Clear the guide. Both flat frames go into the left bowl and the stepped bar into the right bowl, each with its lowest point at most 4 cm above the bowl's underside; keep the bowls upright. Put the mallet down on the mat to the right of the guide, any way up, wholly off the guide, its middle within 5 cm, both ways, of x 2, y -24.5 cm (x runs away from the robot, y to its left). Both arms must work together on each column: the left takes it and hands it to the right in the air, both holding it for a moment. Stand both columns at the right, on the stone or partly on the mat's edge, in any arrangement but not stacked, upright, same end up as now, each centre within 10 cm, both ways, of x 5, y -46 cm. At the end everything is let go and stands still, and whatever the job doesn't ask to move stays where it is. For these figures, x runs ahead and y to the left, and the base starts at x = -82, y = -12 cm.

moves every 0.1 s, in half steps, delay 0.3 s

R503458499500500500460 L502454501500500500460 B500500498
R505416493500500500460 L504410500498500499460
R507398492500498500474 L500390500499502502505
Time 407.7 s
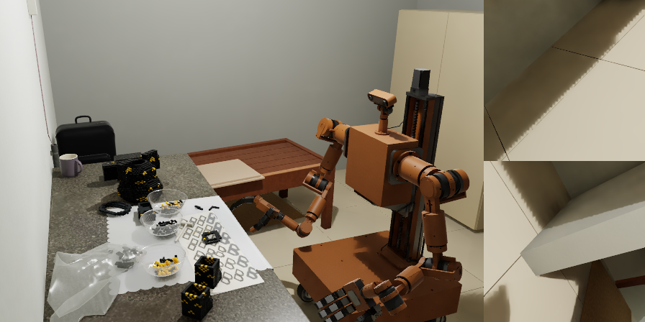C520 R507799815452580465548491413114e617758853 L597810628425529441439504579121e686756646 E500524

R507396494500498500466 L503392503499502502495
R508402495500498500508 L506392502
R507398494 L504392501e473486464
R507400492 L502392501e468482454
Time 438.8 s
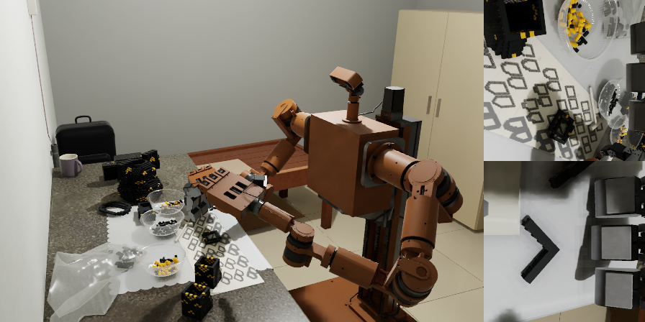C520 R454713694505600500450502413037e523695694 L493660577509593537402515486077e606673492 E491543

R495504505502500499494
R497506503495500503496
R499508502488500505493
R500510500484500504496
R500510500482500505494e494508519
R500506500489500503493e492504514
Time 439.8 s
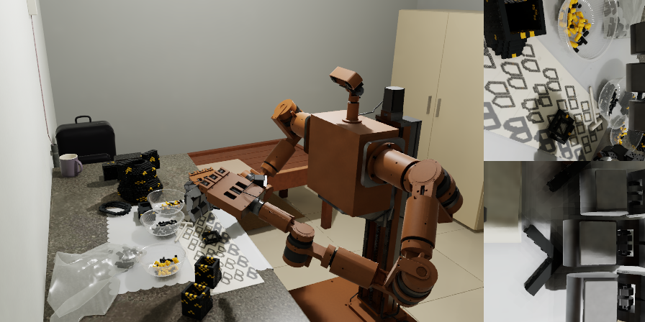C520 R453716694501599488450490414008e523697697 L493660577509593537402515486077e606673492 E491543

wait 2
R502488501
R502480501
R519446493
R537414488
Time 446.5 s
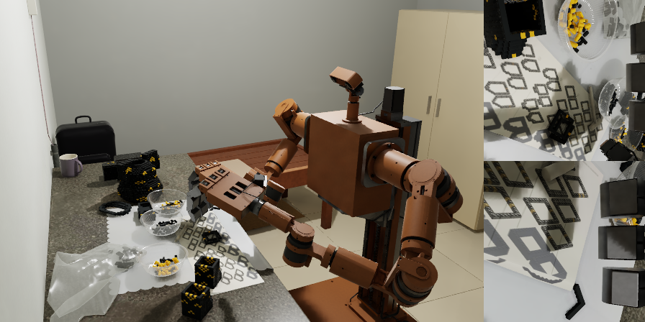C520 R460694655480598496493494400044e529692684 L493660577509593537402515486077e606673492 E491543

R474536495500502492500e498490491
R459566490500504485500e497482482
R459586492499506481500e496476478
R470586498497506480500e495478480
R483560501498504487500e497486489
R494524500500502494500e499494496
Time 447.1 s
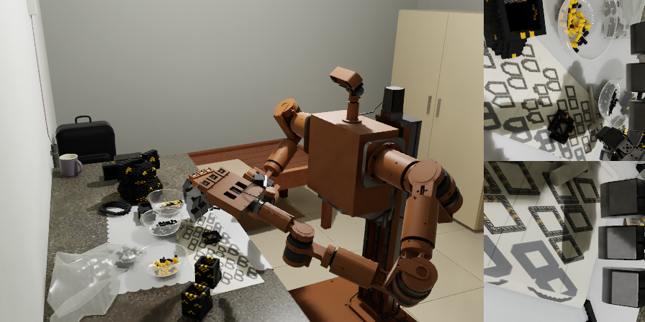C520 R454703653486599496490494401044e529690682 L493660577509593537402515486077e606673492 E491543

hold
hold
hold
hold
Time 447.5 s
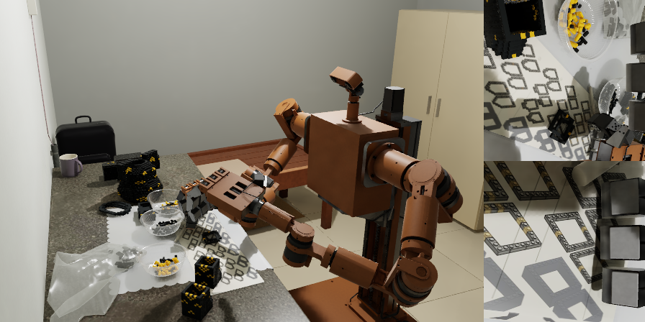C520 R451713653493600495487494401044e528687680 L493660577509593537402515486077e606673492 E491543

R498502506500500500494
R499504510502500501494
R500506508504500501495
R499508504504500499493
R500508500498500499496
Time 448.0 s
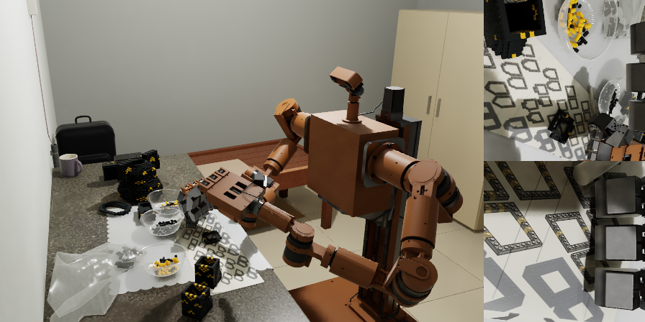C520 R451713653493600495487494401037e528687680 L493660577509593537402515486077e606673492 E491543

R500506500492500498494e484504514
R502504501494500498488e484504514
R499500502498500499486
hold
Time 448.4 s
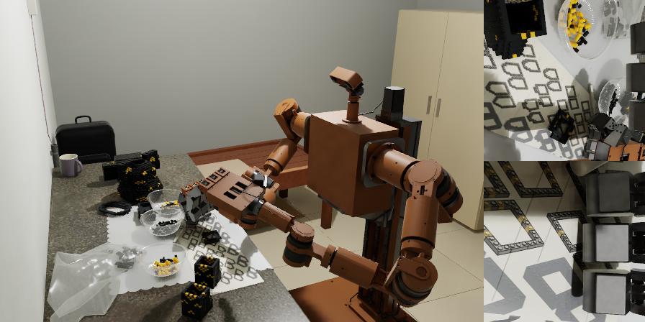C520 R451715654493600493488493401024e528688681 L493660577509593537402515486077e606673492 E491543

hold
hold
hold
hold
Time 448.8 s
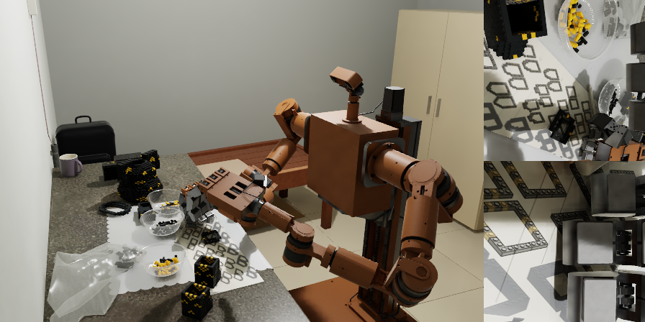C520 R451715654494600492488492401010e526688682 L493660577509593537402515486077e606673492 E491543

R504490501
R508480502
R520448502500494500500
R530420502499490502500
R532408505497488503500
R534410506498488501500e472500519
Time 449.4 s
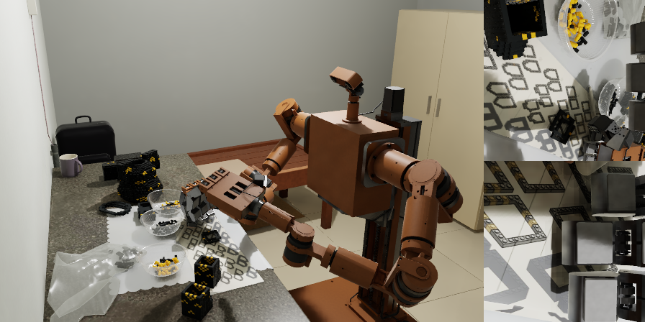C520 R453712654496600493488493401010e526689683 L493660577509593537402515486077e606673492 E491543

R518446503499494502500e474494509
R502484499
hold
hold
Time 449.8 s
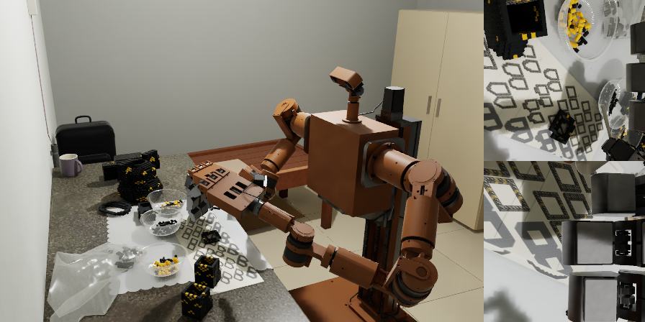C520 R459695655495600493496493400010e524691687 L493660577509593537402515486077e606673492 E491543

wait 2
R499500510498502499500e505506505
R504506538494506498500e520522518
R506514581492514498500e540542534
R511520628492526498500e559554548
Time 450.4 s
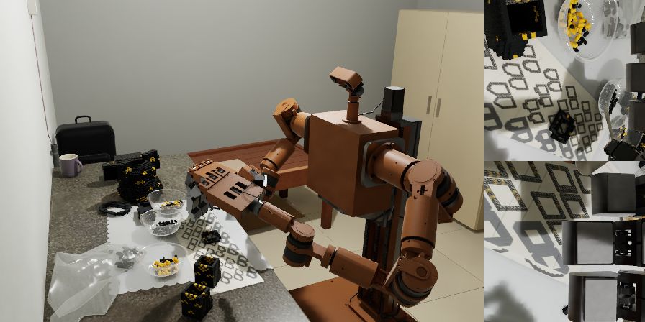C520 R459694656495600493496493400010e523692688 L493660577509593537402515486077e606673492 E491543

R517520671494536498500e571556556
R529516700501542498500e576552560
R541508703508544500500e571542558
R543500673510538501500e557530548
